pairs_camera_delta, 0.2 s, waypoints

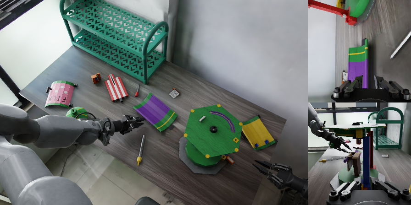R 394 235 961, -78 -37 51, 60 -68 42, 19. L -54 89 1157, 77 -9 64, -36 76 54, 27. Camera 1073, 0 -52 -86

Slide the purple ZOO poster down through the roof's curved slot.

R: position x=+0 y=+0 z=+0 grip=+1 | L: position x=+10 y=-7 z=+8 rotation rx=+0.4 ry=-0.2 rz=-0.2 grip=-1
